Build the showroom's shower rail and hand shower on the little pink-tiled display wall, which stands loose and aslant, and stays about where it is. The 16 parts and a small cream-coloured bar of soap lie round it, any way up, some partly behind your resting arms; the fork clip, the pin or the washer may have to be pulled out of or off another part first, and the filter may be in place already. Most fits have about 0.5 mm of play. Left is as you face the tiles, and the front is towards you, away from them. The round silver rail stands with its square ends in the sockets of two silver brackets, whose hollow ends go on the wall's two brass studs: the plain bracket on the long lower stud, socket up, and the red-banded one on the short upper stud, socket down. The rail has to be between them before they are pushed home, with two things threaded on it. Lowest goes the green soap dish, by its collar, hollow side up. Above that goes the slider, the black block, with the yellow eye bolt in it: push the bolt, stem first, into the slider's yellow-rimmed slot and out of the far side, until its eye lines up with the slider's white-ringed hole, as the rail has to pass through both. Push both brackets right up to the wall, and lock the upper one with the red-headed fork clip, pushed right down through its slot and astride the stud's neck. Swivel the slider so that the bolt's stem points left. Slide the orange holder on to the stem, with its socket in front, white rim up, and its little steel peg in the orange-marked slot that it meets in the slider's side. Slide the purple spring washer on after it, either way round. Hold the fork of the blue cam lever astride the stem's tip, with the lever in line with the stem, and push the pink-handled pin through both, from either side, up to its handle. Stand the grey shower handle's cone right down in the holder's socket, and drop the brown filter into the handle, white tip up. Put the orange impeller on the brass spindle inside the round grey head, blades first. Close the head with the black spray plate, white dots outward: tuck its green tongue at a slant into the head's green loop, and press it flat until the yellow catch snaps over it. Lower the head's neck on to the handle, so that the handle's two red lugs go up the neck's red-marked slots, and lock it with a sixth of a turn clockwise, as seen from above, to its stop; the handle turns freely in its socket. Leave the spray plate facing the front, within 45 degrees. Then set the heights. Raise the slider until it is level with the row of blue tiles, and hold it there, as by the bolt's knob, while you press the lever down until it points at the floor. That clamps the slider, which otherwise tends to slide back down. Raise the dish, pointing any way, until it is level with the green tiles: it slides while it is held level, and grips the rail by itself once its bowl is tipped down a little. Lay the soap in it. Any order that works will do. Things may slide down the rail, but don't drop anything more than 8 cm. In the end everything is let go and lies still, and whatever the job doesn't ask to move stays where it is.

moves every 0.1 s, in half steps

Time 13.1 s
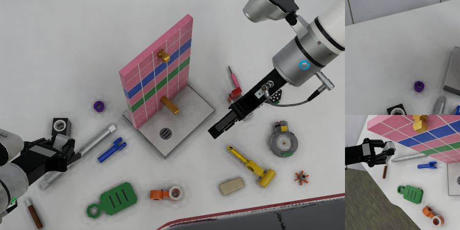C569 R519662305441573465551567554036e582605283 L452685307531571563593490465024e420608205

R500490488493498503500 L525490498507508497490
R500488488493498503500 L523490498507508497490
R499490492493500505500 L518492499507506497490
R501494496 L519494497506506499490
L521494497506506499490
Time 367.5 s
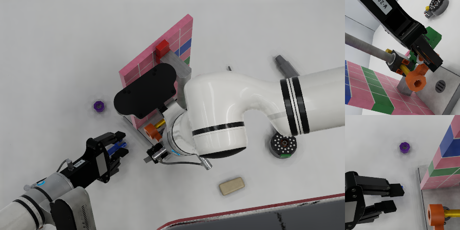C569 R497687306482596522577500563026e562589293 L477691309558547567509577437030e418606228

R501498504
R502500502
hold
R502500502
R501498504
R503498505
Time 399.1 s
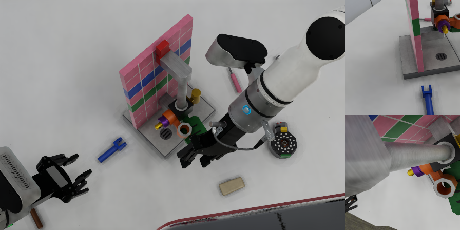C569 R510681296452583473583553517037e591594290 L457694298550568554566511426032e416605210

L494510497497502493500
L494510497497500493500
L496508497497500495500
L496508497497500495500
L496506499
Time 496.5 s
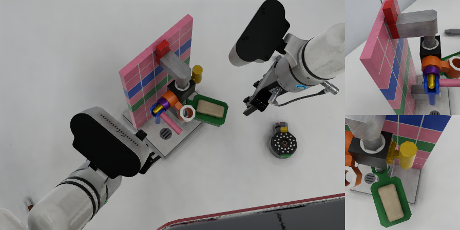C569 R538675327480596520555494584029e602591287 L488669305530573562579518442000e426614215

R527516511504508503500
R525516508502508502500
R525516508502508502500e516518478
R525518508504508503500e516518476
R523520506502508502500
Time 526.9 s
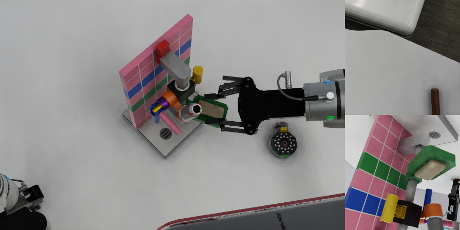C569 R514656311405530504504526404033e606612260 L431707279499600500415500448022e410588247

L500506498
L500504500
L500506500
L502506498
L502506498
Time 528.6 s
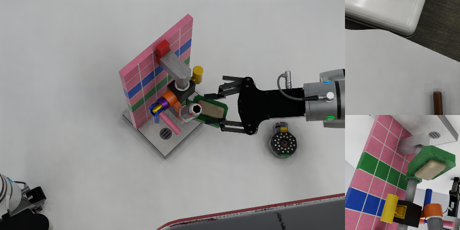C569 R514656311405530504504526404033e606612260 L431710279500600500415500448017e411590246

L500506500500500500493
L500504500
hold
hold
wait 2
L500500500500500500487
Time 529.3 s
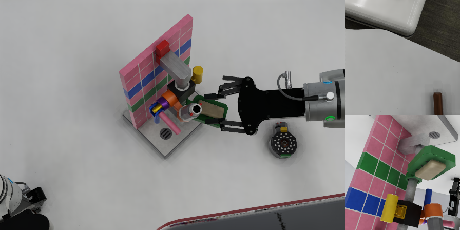C569 R514656311405530504504526404033e606612260 L431711279500600500415500448011e411591246

L500500500500500500487
L500500500500500500491
L500500500500500500491
L500500500500500500491
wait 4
L500488500
L500476500
L496470501
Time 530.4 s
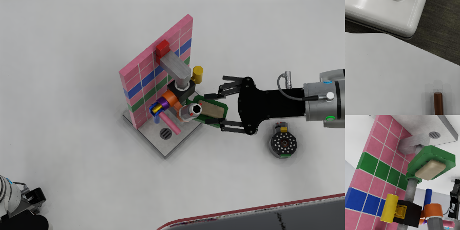C569 R514656311405530504504526404033e606612260 L432708279500600500415500448010e410589246

L495474505
L499474506502504498491
L505472505505506497491
L503474505505504497491
L506476503505508493491
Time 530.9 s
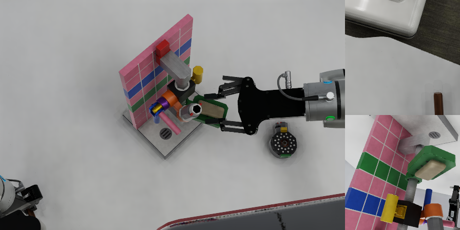C569 R514656311405530504504526404033e606612260 L433702279503600502412504452010e407584244

L511474506508514491491
L511474506510514491491
L511478506510512491491
L512478504510510491491
L515476505510512491491
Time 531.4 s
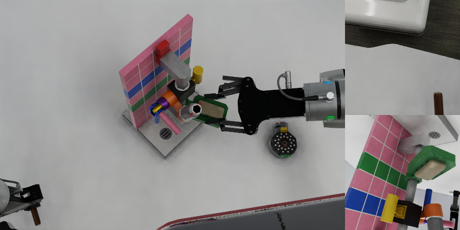C569 R514656311405530504504526404033e606612260 L437696280512599509408514464010e403580240

L515474507510512491491
L515474507509512493491
L509482506507508495491
L511482506507508495491
L515478507507508493491
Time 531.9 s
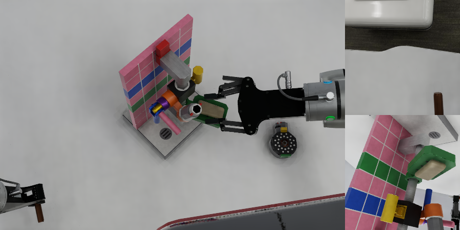C569 R514656311405530504504526404033e606612260 L440691282518597515406522475010e401576236

L519476507509510493491
L517476507509510493491
L515478507509510495491
L515478507509508495491e493494481
L519478507509510493491e495496481
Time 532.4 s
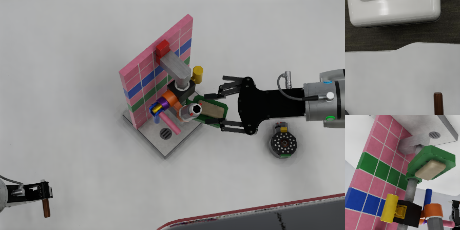C569 R514656311405530504504526404033e606612260 L445685283525595520405528486010e399574233

L517478505509510493491
L517478505509510495491
L519476505509510495491
L513484506507506497491
L511484506507504497491
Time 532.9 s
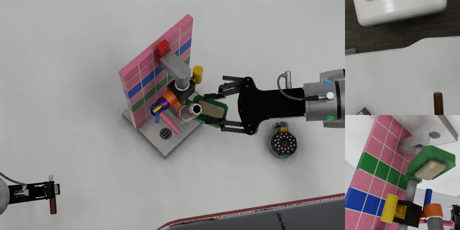C569 R514656311405530504504526404033e606612260 L450681284531592525406533496010e398572230

L517480507509508495491
L521478508511510496491
L519478507511508496491
L519478505511508496491
L513482506507506497491
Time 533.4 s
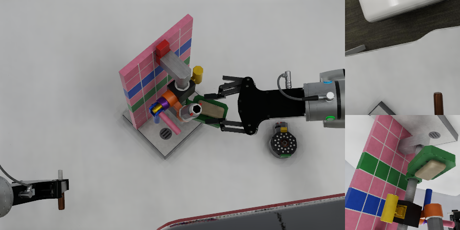C569 R514656311405530504504526404033e606612260 L455676285536588530407536506010e397570228

L515482507507508497491
L519478509511508496491
L523478508511508496491
L521480506509508495491
L521478508511508496491
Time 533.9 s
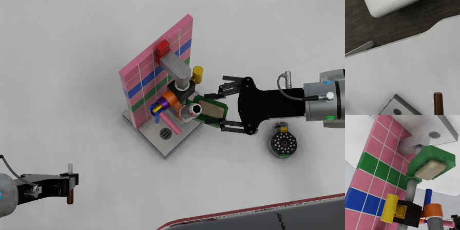C569 R514656311405530504504526404033e606612260 L460671287542584534409538517010e397569227

L517480505509506497491
L517482505509508497491
L519480509511508498491
L521480508511506496491
L523478506511508496491
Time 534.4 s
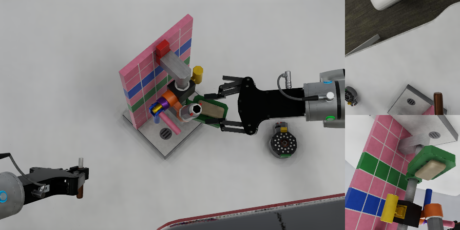C569 R514656311405530504504526404033e606612260 L465666289547580538412539526010e397568225

L521480506511508498491
L519482505509508497491
L521480508509508497491
L521478508511506496491e499506492
L523478508513506496491e500510488
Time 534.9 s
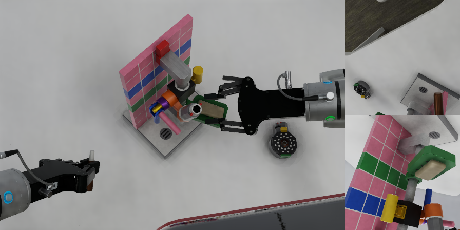C569 R514656311405530504504526404033e606612260 L470661290551575542415538536010e397568224

L524482504511506498491
L525480508511508498491
L523482506509508497491
L523482506511508496491
L525480506513508496491
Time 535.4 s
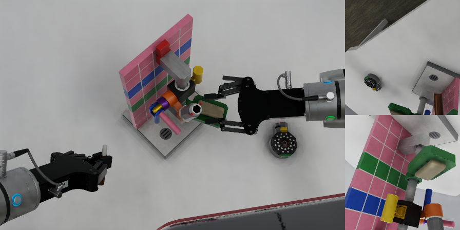C569 R514656311405530504504526404033e606612260 L476657291555570545418536545010e397570223

L525480506511506498491
L525480506511506498491
L525482506513506496491
L521484506511506496491
L523482506511506498491
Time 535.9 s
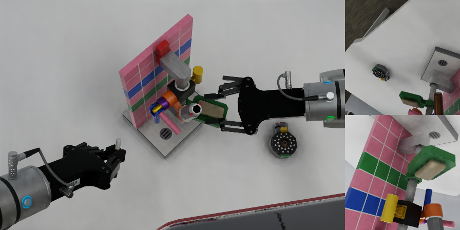C569 R514656311405530504504526404033e606612260 L481652293559564549422532553010e397573221

L523482508512506498491
L525480506513506496491
L525482506512506498491
L527480507512508498491
L520486503509506497491e502508502
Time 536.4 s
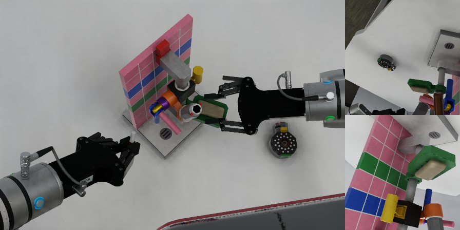C569 R514656311405530504504526404033e606612260 L487648295563558552425527561010e398577220

L519486505511504498491
L523484508512504498491
L527482507513506496491e506516499
L525480508515506496491e503512505
L525482508514506498491
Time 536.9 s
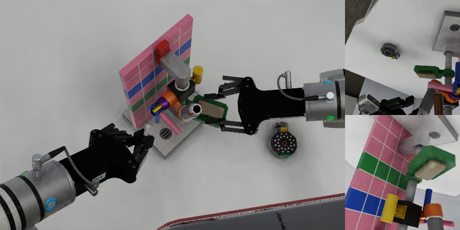C569 R514656311405530504504526404033e606612260 L493644296567550555429521567010e400581219

L515490505510504500491
L515488505509504497491
L521484508512506498491
L525482510516506499491
L527482511516506499491
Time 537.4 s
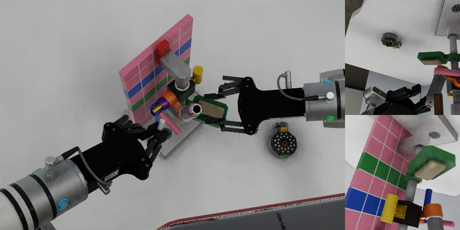C569 R514656311405530504504526404033e606612260 L498641298570544557433514573010e401585219

L521486510512504498491
L521486510515504496491
L523486508519504497491
L525486508519504497491
L525484508519504497491
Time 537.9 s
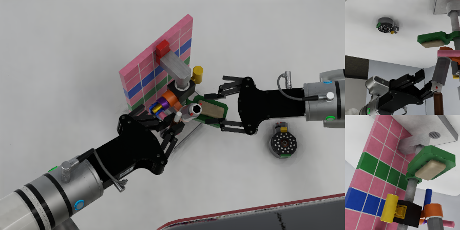C569 R514656311405530504504526404033e606612260 L503637300573533560436503577010e404590218

L525486510520504499491
L527486511521504497491
L527486511521506497491
L519490507516504499491
L521490510521504497491
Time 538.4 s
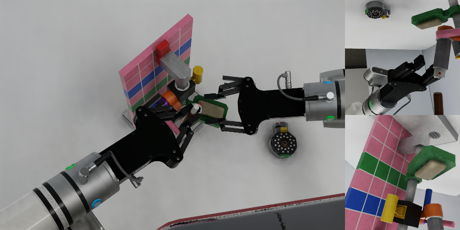C569 R514656311405530504504526404033e606612260 L509634302576522562439490579010e408596219

L525490510527504498491
L523490510525504498491
L523490510527502496491
L524496514535502498491
L518506511527502496491
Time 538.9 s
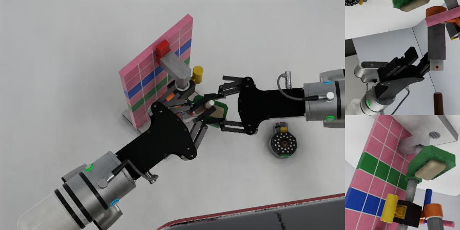C569 R514656311405530504504526404033e606612260 L514633305577505563441470575010e414604221

L511512510519502497491
L500518510508500499491
L498522510
L499518506
R510496491 L502508502
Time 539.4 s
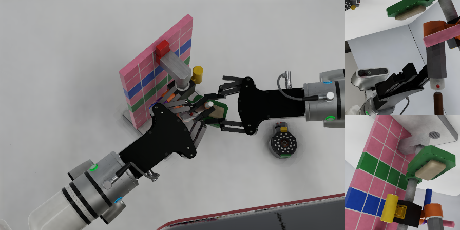C569 R514655311405530504504526404033e607612259 L514638307577501563441467573010e417607223

R519494485500502502500
R525494482
R525492482502504502500
R523490484
R516496489
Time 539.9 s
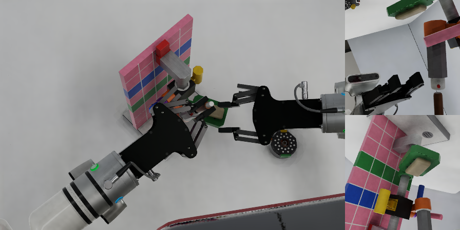C569 R519654307404529506501527404033e611612253 L514638307577501563441467573010e418607223

R512490488500502500500
R511482484502504500500
R514482480
R514484480502504502500
R507482483
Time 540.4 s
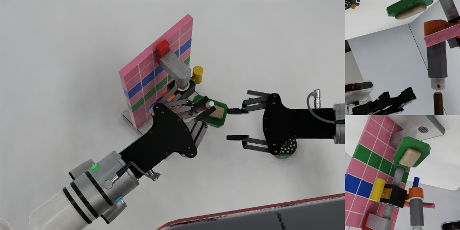C569 R522649302404527509499528404033e614611246 L514638307577501563441467573010e418607223

R501480484500504502500
R499478484502504500500
R499480482502504500500
R498484486
R494484487500502500500
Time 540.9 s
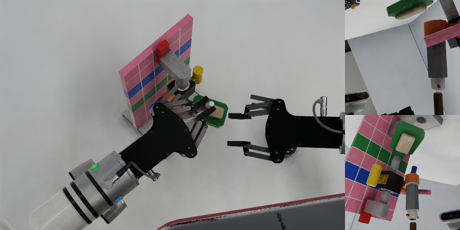C569 R521644299404526512496529404033e616611239 L514638307577501563441467573010e418607223

R490480488500504500500
R486478487
R488480488502502500500
R488480488
R488480488500502500500
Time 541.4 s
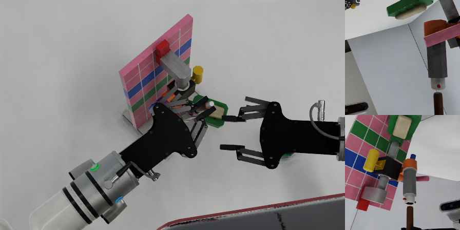C569 R518638296404525514494529405033e617610235 L514638307577501563441467573010e418607223

R489482490502504500500
R489486492e495502483
R489488492
R487484494
R488486496
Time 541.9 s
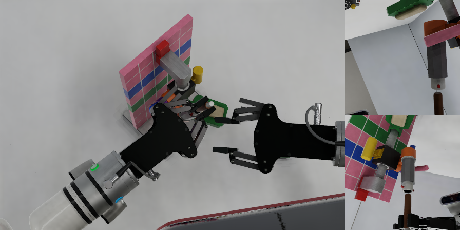C569 R515634294405525516492530405033e617610233 L514638307577501563441467573010e418607223

R490490496500502502500
R492492497
R493492495
R492490497
R492492497
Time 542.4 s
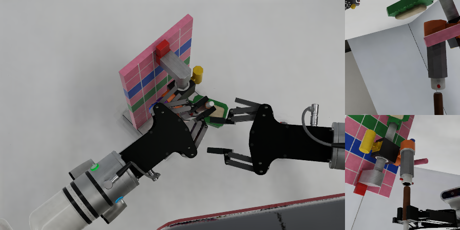C569 R513632293404524517491529405033e617610232 L514638307577501563441467573010e418607223

R492494497
R494494497
R496496497
R496496497
R496496497
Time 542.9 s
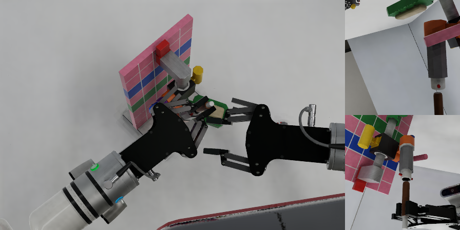C569 R512631292404524517491529405033e617610232 L514638307577501563441467573010e418607223

R496496499
R496496499
R496496497502502500500
R496496497
R496496497
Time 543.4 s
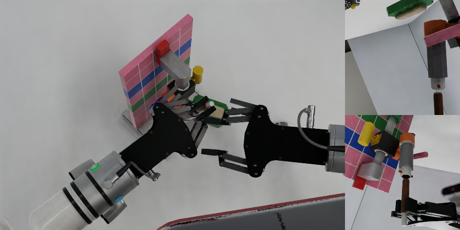C569 R511630292405524518490530405033e617609231 L514638307577501563441467573010e418607223

R496496499
R496496497
R496496499
R494496497
R496496497
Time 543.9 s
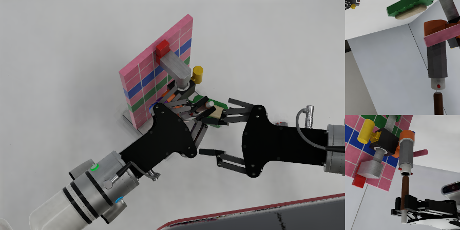C569 R510629292405524518490530405033e617609231 L514638307577501563441467573010e418607223

R496496499
hold
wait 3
L498500502
L498502502502498500491
L498504502
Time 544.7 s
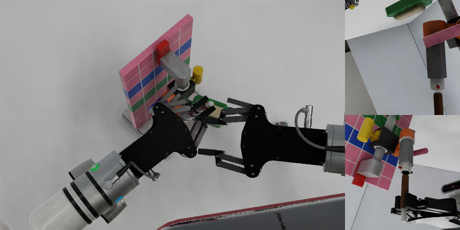C569 R510629292405524518490530405033e617610231 L514638307577501564440466573010e418607223

L498504502
hold
L498502502
L500504502
hold
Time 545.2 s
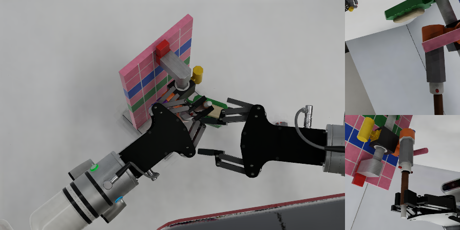C569 R510629292405524518490530405033e617610231 L513639307577501564440466572010e418608223

L500502500
hold
L500504500
hold
L500504500
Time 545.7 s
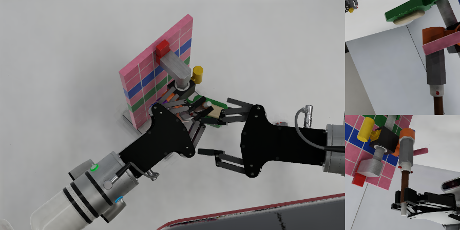C569 R510629292405524518490530405033e617610231 L513640308577501564440466572010e419608224

hold
L500504500
hold
L500504500
hold
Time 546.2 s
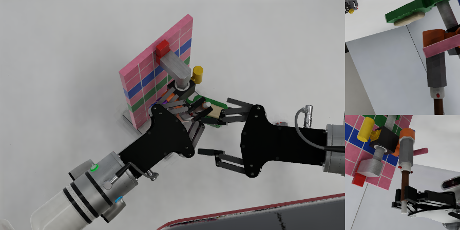C569 R510629292405524518490530405033e617610231 L513640308577501564440466572010e419608224

L500504502
L500504502
L500504500
L500504500
L500504500
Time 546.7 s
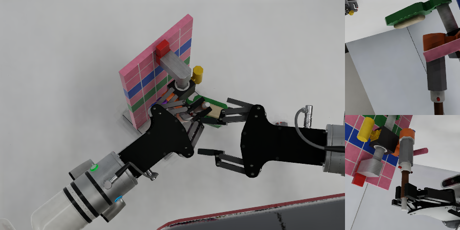C569 R510629292405524518490530405033e617610231 L513641308577501564440466572010e419609224

L500504500
L500504500
L500504502
L500504502
L500504500
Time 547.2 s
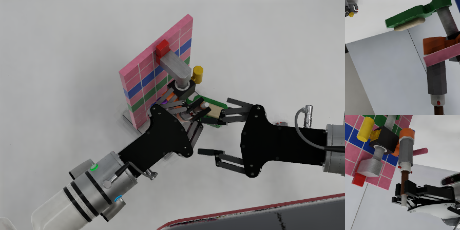C569 R510629292405524518490530405033e617610231 L513642308577501564440466572010e420609225

L500504500
L500504500
L500504502
L500504502
L500504500
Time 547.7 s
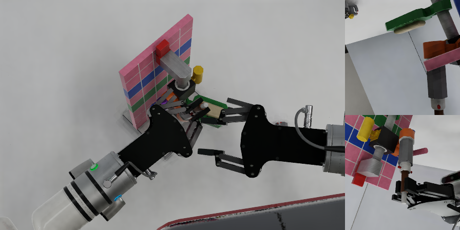C569 R510629292405524518490530405033e617610231 L512643309577501564440466572010e420609225

L498506500
L498506500
L500504502
L500504502
L500504502
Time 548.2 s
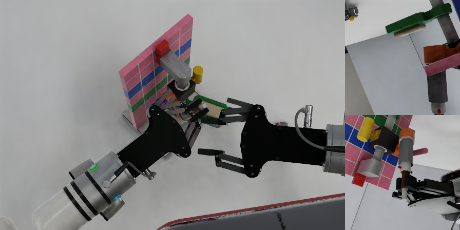C569 R510629292405524518490530405033e617610231 L512645309577501564440466572010e421609226

hold
L500502500
L500504500
hold
hold
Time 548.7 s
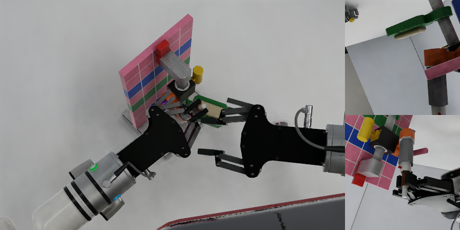C569 R510629292405524518490530405033e617610231 L512645309577501564440466572010e421610226

hold
hold
R500500500500500500529 L500500500500500500514
R500500500500500500529 L500500500500500500512
R500500500500500500519 L500500500500500500509
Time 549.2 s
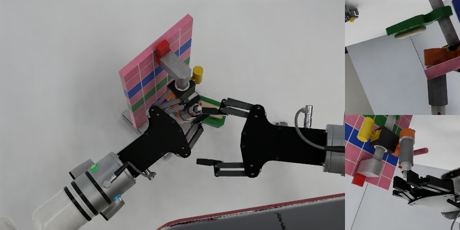C569 R510629292405524518490530405060e617610231 L512645309577501564440466572020e421610226

hold
hold
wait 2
R508510501507500495500 L493500493
R516520501514502488500 L484500487
R520526501514502486500 L478500484
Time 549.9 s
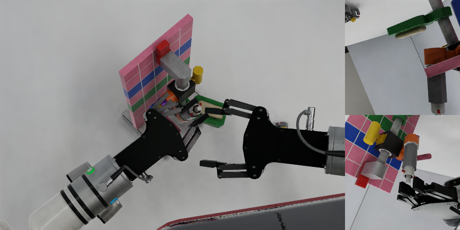C569 R512631292406527520491537407061e617609230 L510645308577500564440466572020e420609225

R518524501512502488500 L480500486
R518524503512502488500 L484500487
R518524501514500486500 L484502487
R520526501515500484500 L482500487
R516522501513500486500 L484500489
